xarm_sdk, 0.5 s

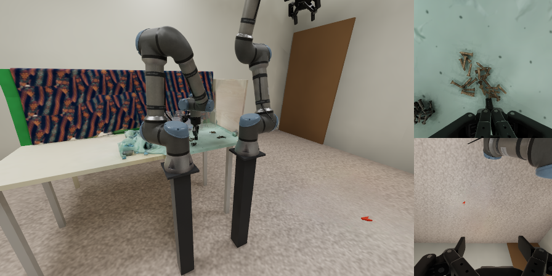R -46 -485 715, 9 -47 -88, 99 11 5, 88. L 338 -14 14, 0 -1 -100, 83 -55 0, 0. Camera -757 422 445, 85 -41 -34, -43 -90 0
right.set_servo_cartesian([-46.0, -485.3, 715.3, 177.1, 28.6, 94.6])
right.set_gripper_position(850)
left.set_servo_cartesian([338.2, -14.1, 13.7, 179.7, 0.2, 56.3])
left.set_gripper_position(0)

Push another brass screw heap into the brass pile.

right.set_servo_cartesian([-46.1, -485.3, 715.3, 177.1, 28.6, 94.6])
left.set_servo_cartesian([345.0, -4.3, 13.7, 179.8, 0.2, 56.3])
left.set_gripper_position(2)
